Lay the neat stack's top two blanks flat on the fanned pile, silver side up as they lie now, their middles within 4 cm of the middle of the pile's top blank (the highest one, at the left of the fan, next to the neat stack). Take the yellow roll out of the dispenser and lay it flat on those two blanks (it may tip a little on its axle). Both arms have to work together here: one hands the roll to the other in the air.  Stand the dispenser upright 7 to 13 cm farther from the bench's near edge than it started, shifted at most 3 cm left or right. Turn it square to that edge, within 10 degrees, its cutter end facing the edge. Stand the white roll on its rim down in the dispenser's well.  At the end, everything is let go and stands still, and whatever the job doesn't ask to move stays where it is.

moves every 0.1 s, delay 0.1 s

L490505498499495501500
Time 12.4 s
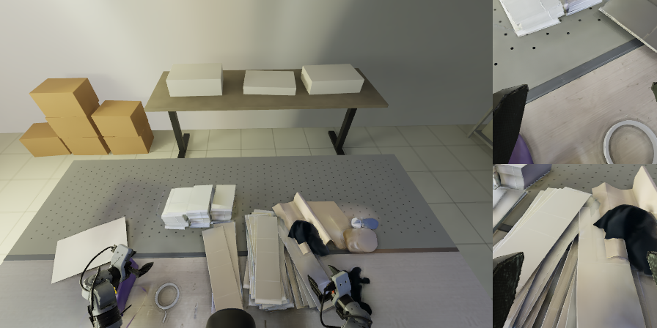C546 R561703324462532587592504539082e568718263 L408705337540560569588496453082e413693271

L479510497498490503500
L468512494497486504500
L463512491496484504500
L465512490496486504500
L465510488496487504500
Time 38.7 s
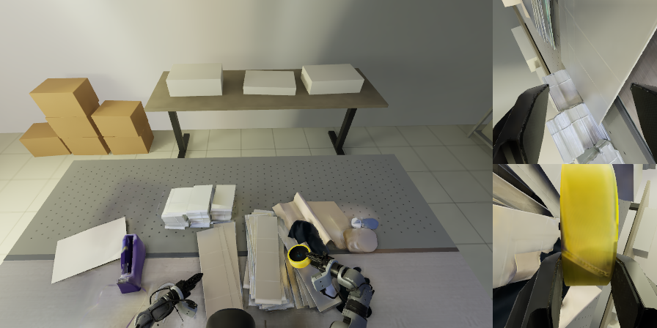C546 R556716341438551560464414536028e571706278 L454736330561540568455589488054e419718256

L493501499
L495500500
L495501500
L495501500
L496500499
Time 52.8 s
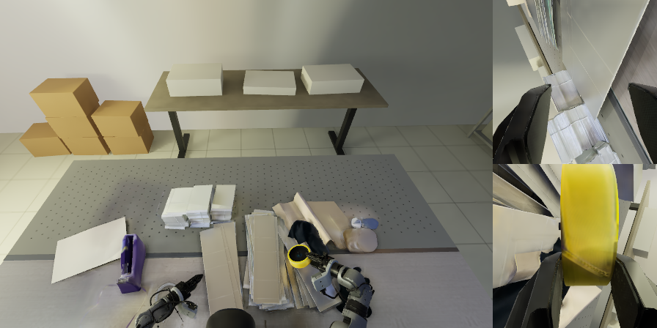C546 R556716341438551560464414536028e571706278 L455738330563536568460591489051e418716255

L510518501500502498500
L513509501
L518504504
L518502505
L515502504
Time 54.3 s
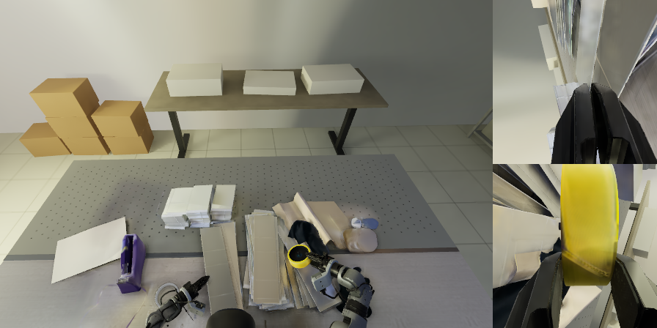C546 R556716341438551560464414536028e571706278 L462739331569523568475597493002e422723257

L502486500
L502471500
L502472500
L502484500
L501496500
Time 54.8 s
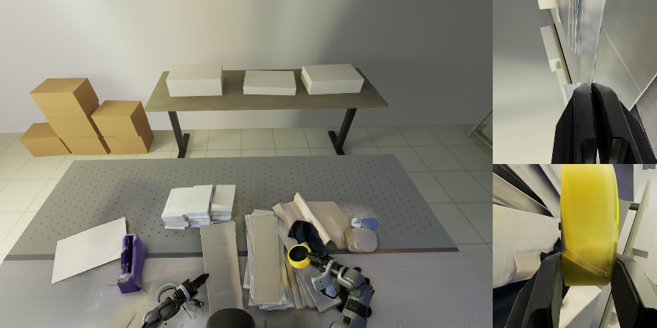C546 R556716341438551560464414536028e571706278 L463733331569524568474596493002e420721257

L501498500
hold
hold
hold
hold
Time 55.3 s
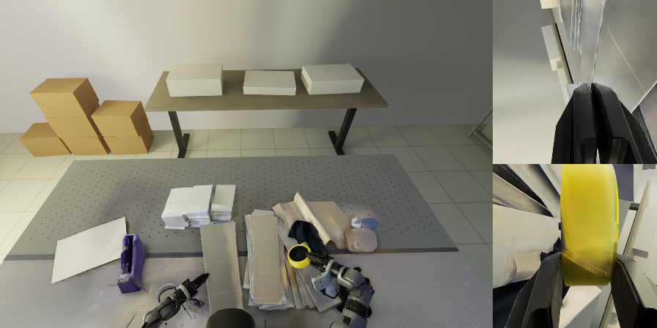C546 R556716341438551560464414536028e571706278 L463732331569523568474596493002e420721258

hold
L514498506499503500499
L527496513499506500499
L524497510499505500499
L526501508498505500499
L531501510498505500499
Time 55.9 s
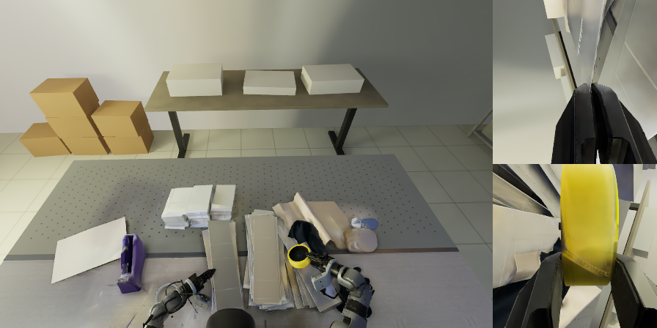C546 R556716341438551560464414536028e571706278 L470730335573524565474596495002e421723264

L539497514499507499499
L527501509498505500499
L527504510498505501499
L532503512498505501499
L539502515500507501499
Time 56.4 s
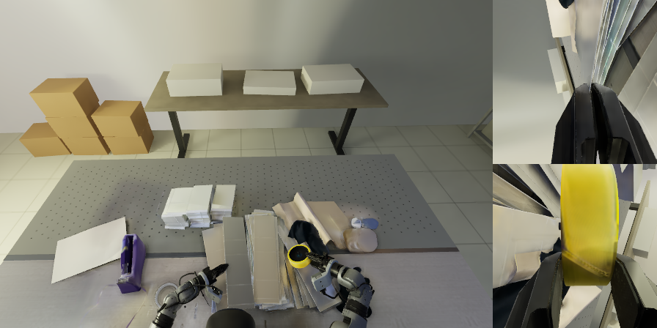C546 R556716341438551560464414536028e571706278 L483729339578523558475597495002e426726273

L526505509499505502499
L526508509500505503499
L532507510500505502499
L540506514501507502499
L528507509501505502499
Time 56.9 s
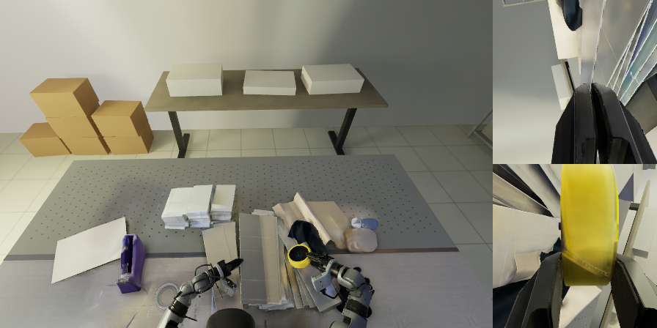C546 R556716341438551560464414536028e571706278 L498729344583523551475597497002e434727284

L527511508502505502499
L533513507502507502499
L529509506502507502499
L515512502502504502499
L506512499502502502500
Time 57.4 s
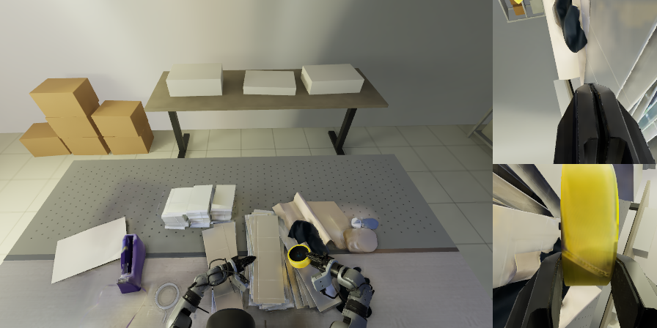C546 R556716341438551560464414536028e571706278 L509734347586523545474597499000e442727291

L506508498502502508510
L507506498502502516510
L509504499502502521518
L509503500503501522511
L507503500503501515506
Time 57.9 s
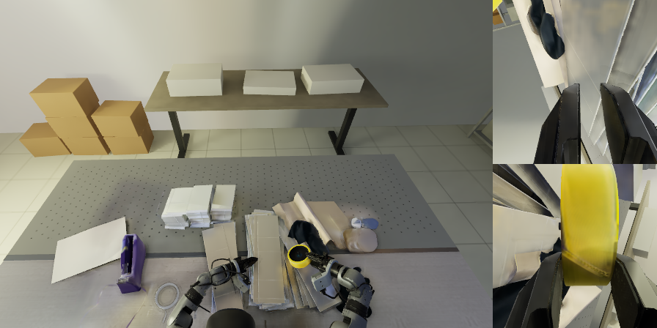C546 R556716341438551560464414536028e571706278 L510738347581538545457591500016e442726293

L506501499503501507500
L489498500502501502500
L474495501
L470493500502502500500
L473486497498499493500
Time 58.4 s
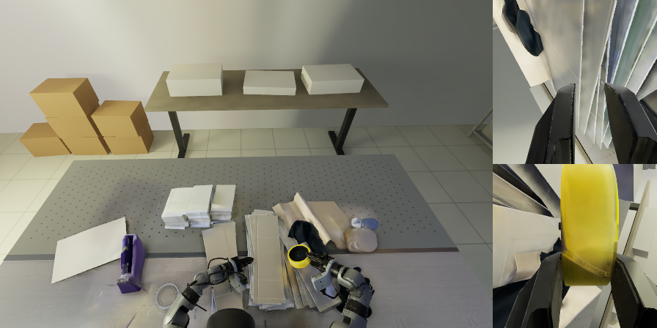C546 R556716341438551560464414536028e571706278 L503740348576546546448585500019e439724292

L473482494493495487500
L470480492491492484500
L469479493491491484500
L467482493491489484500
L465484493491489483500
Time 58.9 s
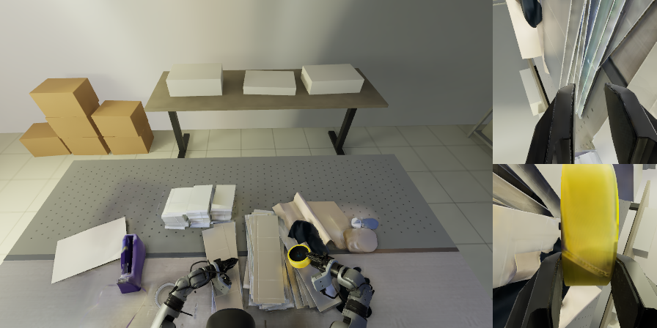C546 R556716341438551560464414536028e571706278 L488736345577540549464592482019e430723284

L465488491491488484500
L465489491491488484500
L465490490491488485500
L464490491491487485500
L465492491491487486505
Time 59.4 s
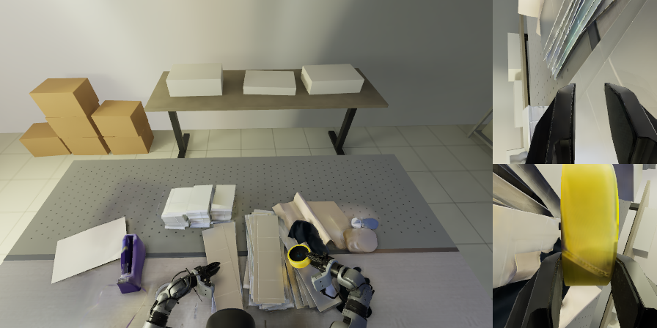C546 R556716341438551560464414536028e571706278 L471735340574534557489591460019e422722271

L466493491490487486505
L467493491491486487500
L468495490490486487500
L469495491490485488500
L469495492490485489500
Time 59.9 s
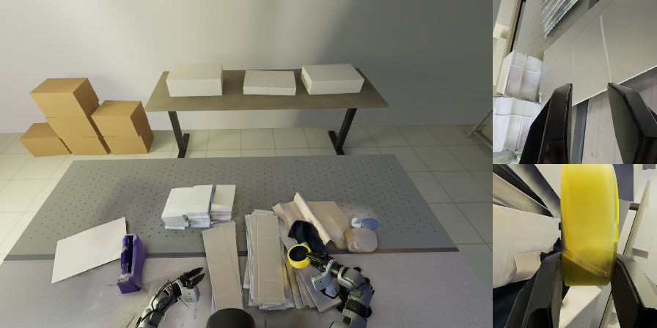C546 R556716341438551560464414536028e571706278 L456735335567533567517581444023e418718259

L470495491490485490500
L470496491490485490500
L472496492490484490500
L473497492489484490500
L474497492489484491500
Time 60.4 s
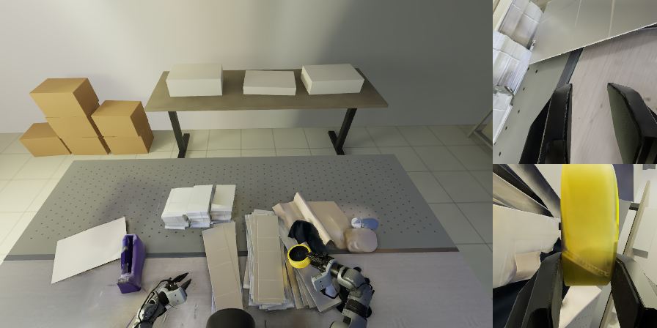C546 R556716341438551560464414536028e571706278 L443735330555537575542565437023e417714250

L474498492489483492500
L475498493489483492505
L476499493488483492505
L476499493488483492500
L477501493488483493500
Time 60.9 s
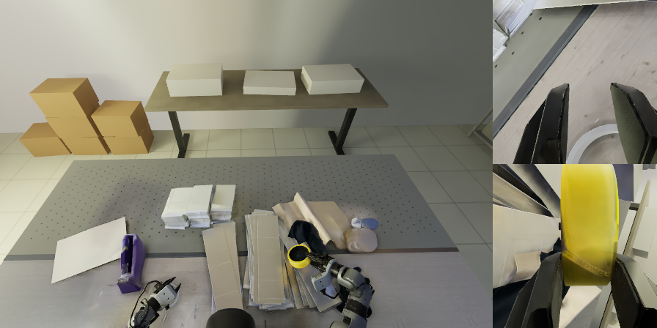C546 R556716341438551560464414536028e571706278 L433736326541546579565545439027e417709244

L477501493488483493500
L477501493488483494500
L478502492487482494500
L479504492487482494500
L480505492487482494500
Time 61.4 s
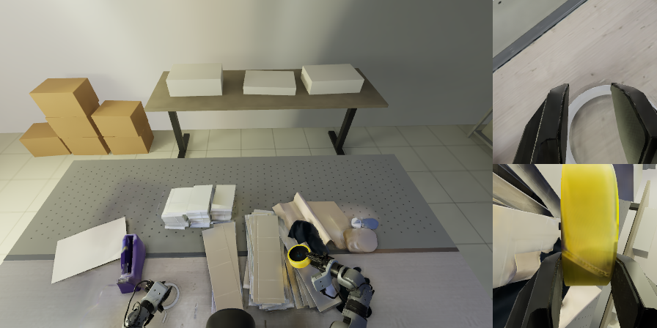C546 R556716341438551560464414536028e571706278 L424737323527558577583527451028e416705243

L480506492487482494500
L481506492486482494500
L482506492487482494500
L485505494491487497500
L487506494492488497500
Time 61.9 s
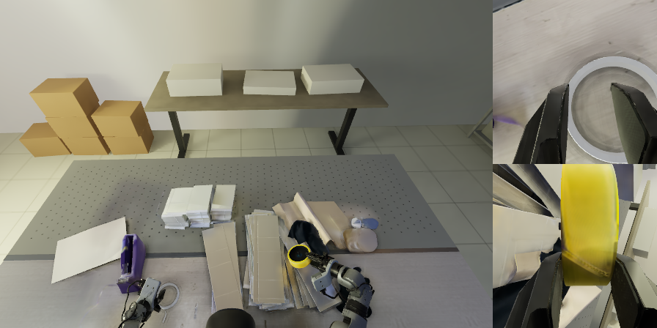C546 R556716341438551560464414536028e571706278 L418739321515571569595510469028e415703246

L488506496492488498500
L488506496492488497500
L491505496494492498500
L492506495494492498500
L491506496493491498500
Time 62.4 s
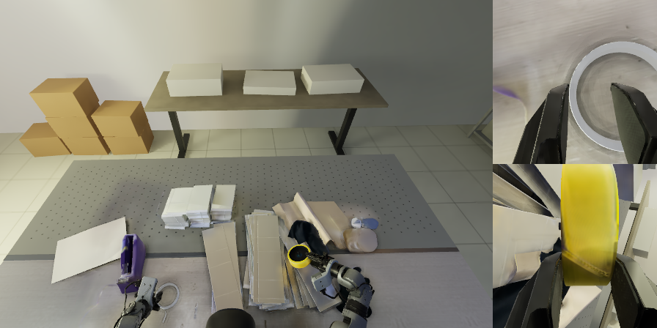C546 R556716341438551560464414536028e571706278 L415741319509577563598503482028e414702249

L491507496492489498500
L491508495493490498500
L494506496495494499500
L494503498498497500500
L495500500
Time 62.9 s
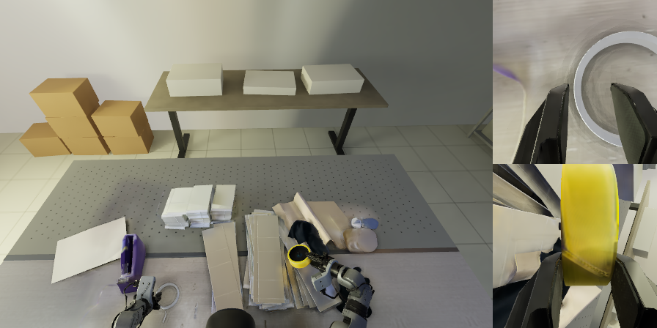C546 R556716341438551560464414536028e571706278 L414743318506582556600499492028e413703252

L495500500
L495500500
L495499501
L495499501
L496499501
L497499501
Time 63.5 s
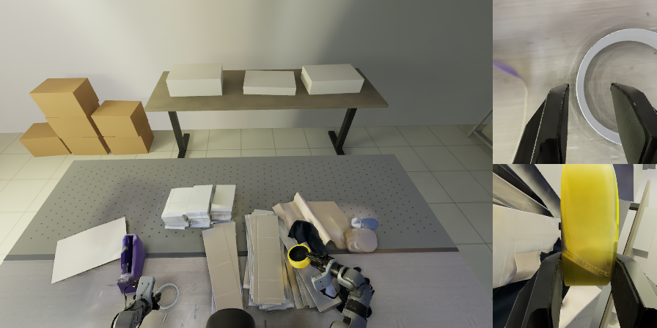C546 R556716341438551560464414536028e571706278 L413744318505583556600499493028e413703252

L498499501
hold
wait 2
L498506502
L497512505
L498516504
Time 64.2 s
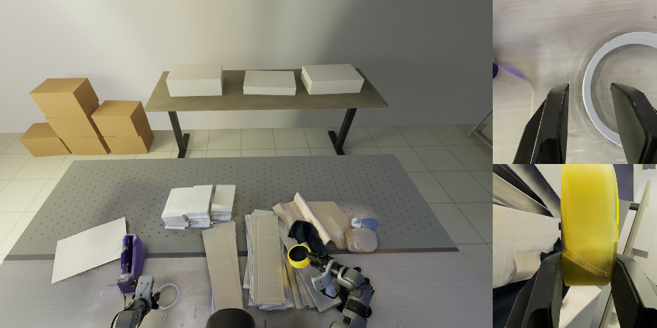C546 R556716341438551560464414536028e571706278 L412744319504582557600500493028e413703252

L500517501
L501513499
L501508499
L501504499499500500472
L501502499499500500472
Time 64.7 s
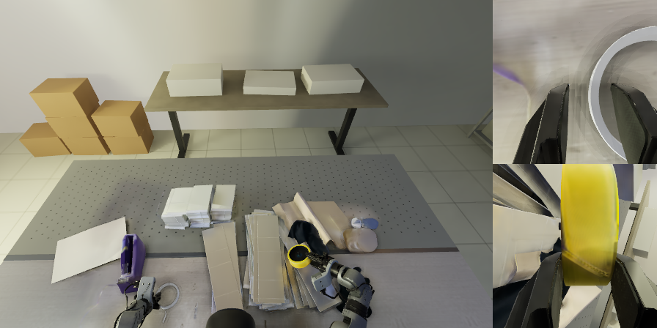C546 R556716341438551560464414536028e571706278 L411749320504582557600500493021e414705253

L502502499499500500485
L502502498499500499494
L502502498499501499494
L502502498499501499494
L501484499
L501467499
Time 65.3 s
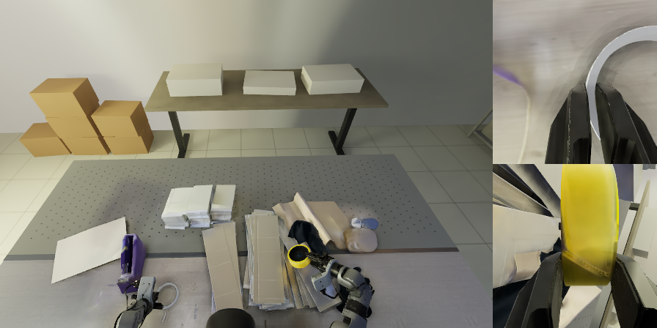C546 R556716341438551560464414536028e571706278 L411749320504582557600500493006e414704253

L502470500
L502484501
L501495501
L500497501
L500497501
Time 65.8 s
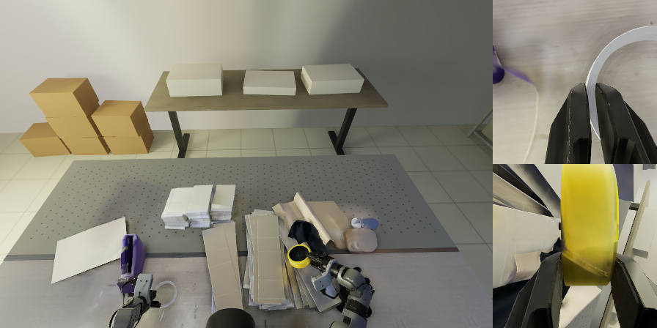C546 R556716341438551560464414536028e571706278 L412741319504583556600499493006e413701254

L500497502
L500498501
hold
hold
hold
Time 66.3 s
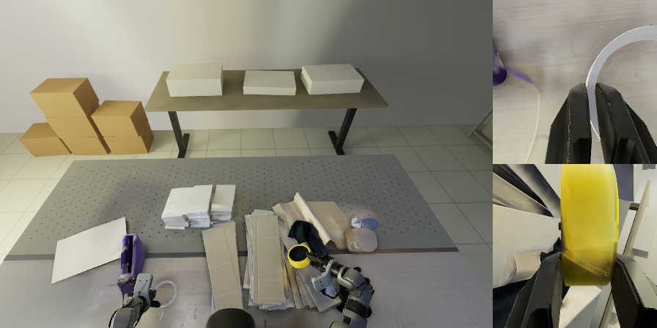C546 R556716341438551560464414536028e571706278 L411741319504583556600500493006e413701253

hold
R488501503 L494496497501499505494
R476501505501499501490 L488492493501499511494
R465502506 L480488489502498516494
R462503507502500501490 L473487487502497518494
R467503506 L474487490503496516494
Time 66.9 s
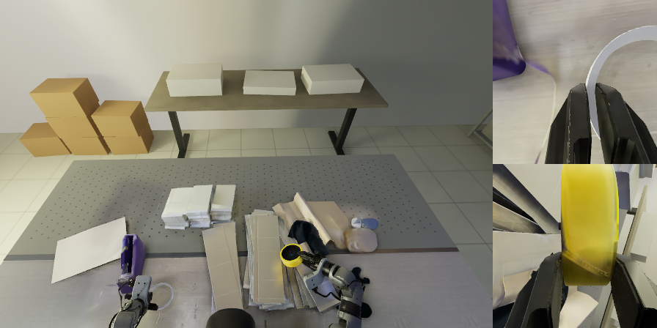C546 R547717343436549559465413535028e570710278 L408739316495582557599511494006e413701251

R468504505 L472486489503496516494
R465507504502501500490 L469487486502495517494
R467508503 L470488487502496516494
R471510502502501500490 L468485488503496517494
R474512502 L464484485503495519494
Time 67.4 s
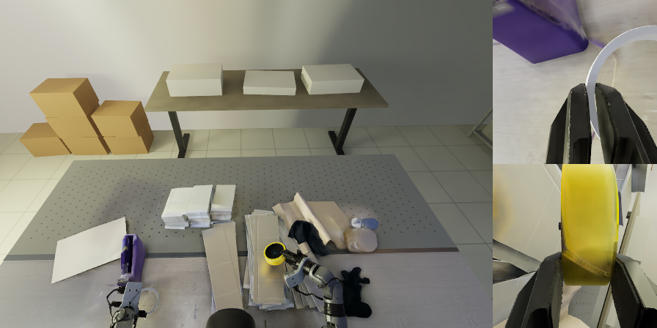C546 R532719345435547560467412533028e565717278 L396734311474577558595532500006e415700244

R478511501501501500490 L469486487502495516494
R488516501 L468485488502495517494
R495522500 L465484487502495518494
R498521500 L468487487502495515494
R499517500 L466485490502494517494
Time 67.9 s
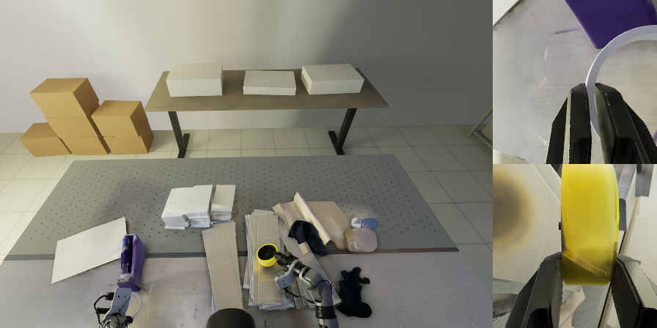C546 R526726346436546562468411533028e562722277 L383729306454566559585553507006e417699240

R498513500 L463483491502493519494
R498510499 L469488491501494515494
R498507499500500500514 L469486495501494516494
R498506499500500500506 L465483498501493519494
R498505500 L473487498500494515494
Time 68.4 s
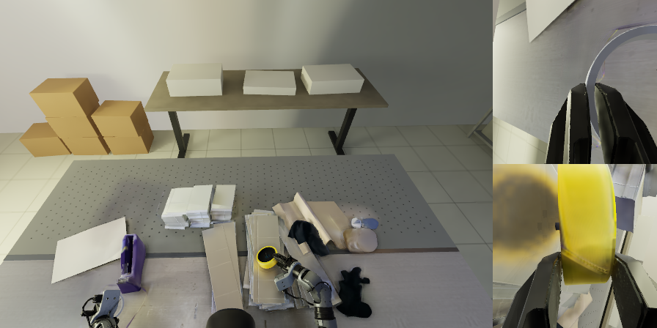C546 R526730346436546562468411532033e561723276 L370723305436552557570569516006e417699240

R498506500500499500519 L476485505500495515494
R498507499500499500521 L476481513501494518494
R498505499500499500512 L480484512501495515494
R498504499 L485485513500494514494
R498503499 L488481519501495515494
